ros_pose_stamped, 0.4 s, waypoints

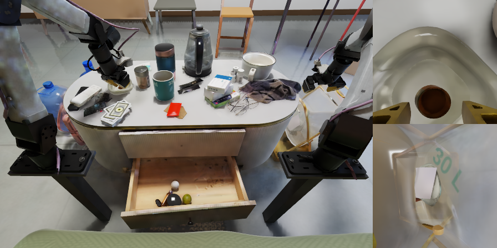R 447 -626 410, 29 -10 -95, -1 -99 10, 94. L 360 282 490, 22 -9 -97, -40 -92 0, 39. Camera -276 -8 900, 71 1 -71, 1 -100 0
right_pose: {position: {x: 0.4465, y: -0.6262, z: 0.4096}, orientation: {x: 0.988, y: 0.004, z: 0.149, w: 0.051}}
right_gripper: {position: 0.0939}
left_pose: {position: {x: 0.3599, y: 0.2820, z: 0.4900}, orientation: {x: 0.972, y: -0.204, z: 0.117, w: 0.023}}
left_gripper: {position: 0.0393}

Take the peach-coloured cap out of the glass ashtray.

right_pose: {position: {x: 0.4465, y: -0.6262, z: 0.4096}, orientation: {x: 0.988, y: 0.004, z: 0.148, w: 0.051}}
right_gripper: {position: 0.0944}
left_pose: {position: {x: 0.3605, y: 0.2819, z: 0.4847}, orientation: {x: 0.972, y: -0.204, z: 0.115, w: 0.026}}
left_gripper: {position: 0.0346}
